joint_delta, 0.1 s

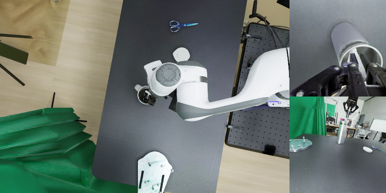R joints 4 14 10 -106 2 125 24, 617 165 274, 4 10 -99, 22 97 10, 12. Camera 647 236 1257, 1 -5 -100, -98 -21 0

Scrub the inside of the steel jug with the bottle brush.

R503497498509495488504488
